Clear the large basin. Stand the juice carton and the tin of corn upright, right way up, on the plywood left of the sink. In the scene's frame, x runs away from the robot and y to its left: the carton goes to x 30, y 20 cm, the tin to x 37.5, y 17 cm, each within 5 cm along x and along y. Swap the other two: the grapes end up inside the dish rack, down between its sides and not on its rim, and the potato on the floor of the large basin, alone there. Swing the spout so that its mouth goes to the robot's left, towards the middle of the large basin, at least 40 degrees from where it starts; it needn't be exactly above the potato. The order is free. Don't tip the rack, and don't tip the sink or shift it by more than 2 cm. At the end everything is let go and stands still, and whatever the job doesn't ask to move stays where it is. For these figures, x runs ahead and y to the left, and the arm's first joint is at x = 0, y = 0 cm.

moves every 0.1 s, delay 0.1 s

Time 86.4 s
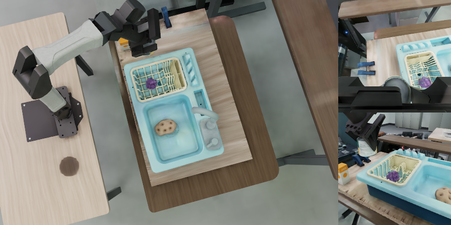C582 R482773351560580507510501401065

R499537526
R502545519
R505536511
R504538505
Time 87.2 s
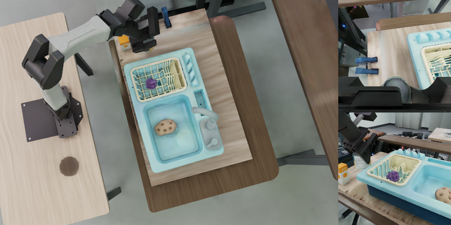C582 R480790359558581506511500401065

R501525504
R501524504
R500524503
R499523502
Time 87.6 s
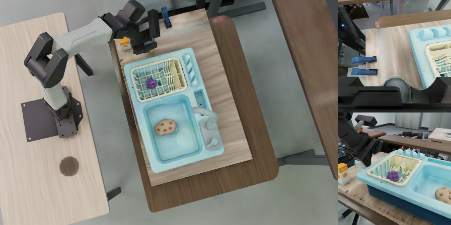C582 R481795359559580507511500401065

R499521501
R498521501
R498522501
R497522500
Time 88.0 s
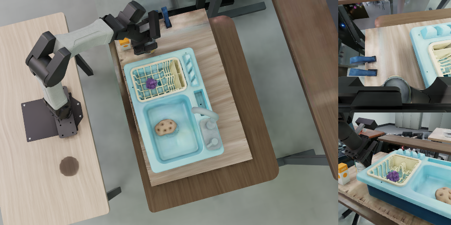C582 R481797360560580507511501401065

R497519500
R497516500
R497514500
R497514500
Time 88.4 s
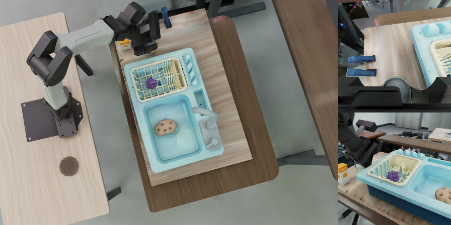C582 R481799360560580507511501401065

R497514500
R497513499
R498509499
R500503499
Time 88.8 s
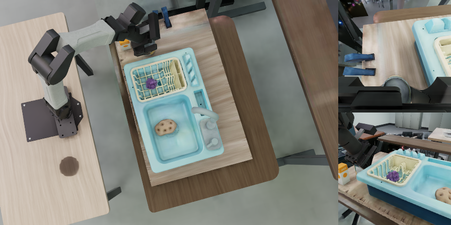C582 R480802360559581506511500401065

hold
hold
hold
R499501499500499500514
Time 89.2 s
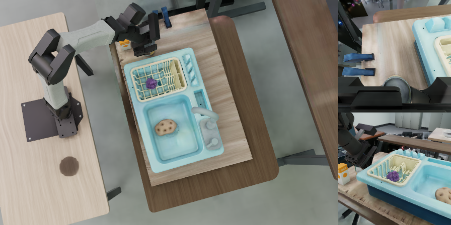C582 R480802360559580506510500401065

R499501499500499500510
R499501499500499500509
R499500500
R500498501
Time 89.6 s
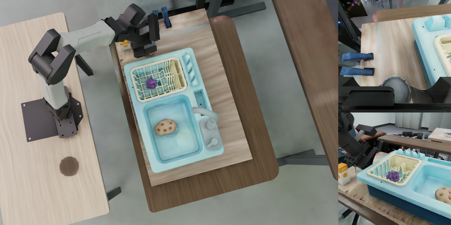C582 R480803359559580506510499401075

R501498502
R501498502
R501498502
R500494501
R499490501
R495477501
R491464500
R485443500
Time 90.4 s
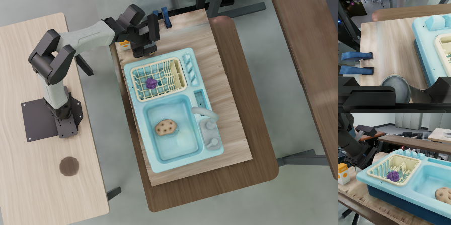C582 R479802359558581505511498401074

R482427501
R481426499
R480433494
R481455489497503502500
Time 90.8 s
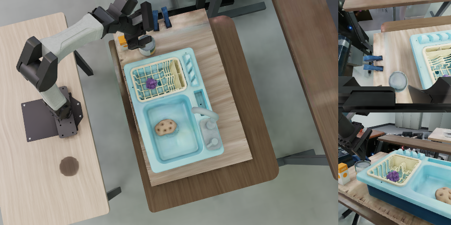C582 R476782362561579510514502401074

R483472486496503504500
R486486486495503504500
R490491488496503503500
R494491492498502501500
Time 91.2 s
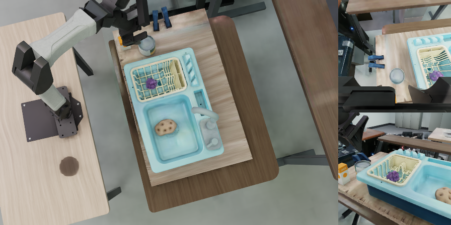C582 R473775360559580508513500401074

R496490495
R498489497
R498489497
R499489498
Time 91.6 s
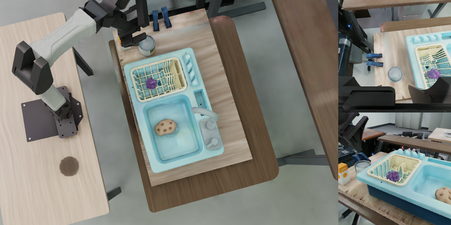C582 R472775359558582506513499401074

R499491499
R500494500
R500499500
hold
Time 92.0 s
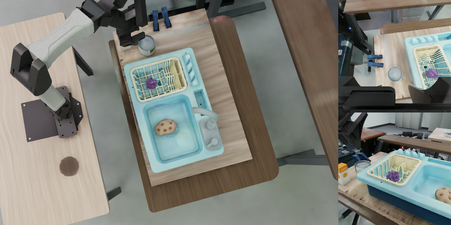C582 R471772359559581506511499401074

hold
hold
R500502500
hold
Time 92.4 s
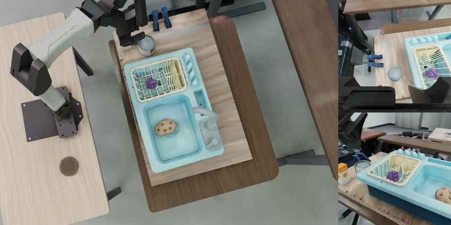C582 R471772359559580506511500401074

hold
hold
hold
hold
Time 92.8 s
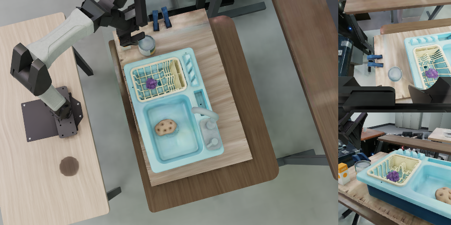C582 R471772359559580506511500401074

hold
hold
hold
hold
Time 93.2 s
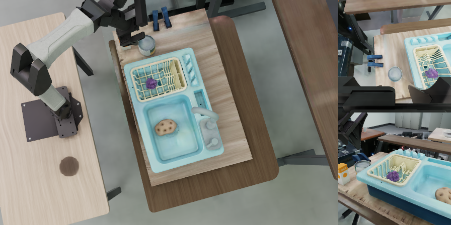C582 R471772359559580506511500401074

done
